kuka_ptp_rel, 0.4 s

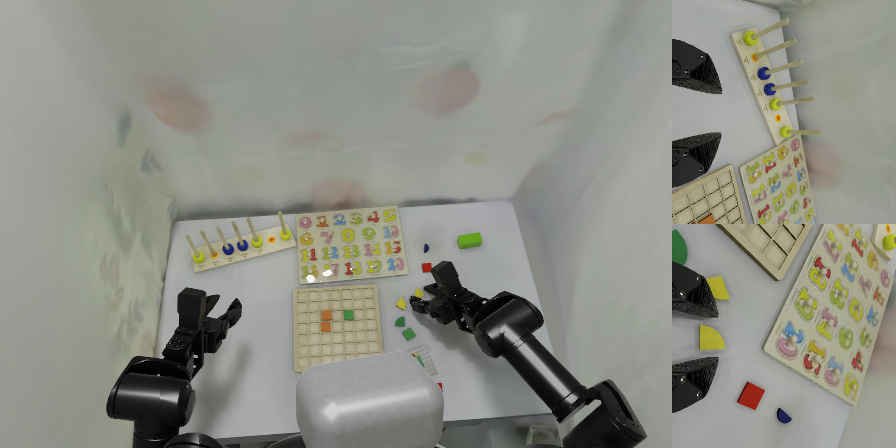R joints -28 -43 47 -92 -44 39 5, 520 -173 18, 52 38 -77, 60 -80 0, 40. L joints 18 20 21 -145 27 73 -7, 422 304 188, 78 -14 -61, -18 -98 0, 39. Camera 3 19 1287, 50 3 -87, 3 -100 -1

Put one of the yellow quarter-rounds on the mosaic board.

R: PTP_REL {A1 0.10, A2 0.40, A3 0.59, A4 1.55, A5 1.00, A6 -1.71, A7 0.96}
R: GRIP(40.4)
L: GRIP(39.5)
